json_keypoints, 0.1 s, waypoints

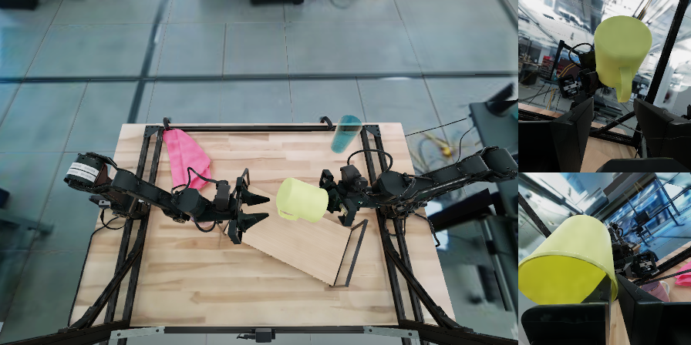R -44 -113 320, -2 99 17, 80 12 -58, 5. L -65 -2 291, 2 -97 25, -95 6 31, 43. Camera -262 10 937, 42 0 -91, 0 -100 -1
{"right": {"points": [-41.4, -231.1, 300.1, -54.0, -114.2, 327.3, -34.0, -111.3, 312.8]}, "left": {"points": [-67.2, 114.3, 260.8, -94.9, 0.2, 300.7, -35.5, -3.8, 281.4]}}

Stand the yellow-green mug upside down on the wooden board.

{"right": {"points": [-32.4, -225.2, 296.6, -37.1, -108.6, 326.5, -20.5, -106.9, 315.6]}, "left": {"points": [-66.9, 114.6, 262.0, -95.0, 0.3, 300.8, -36.2, -3.9, 281.6]}}
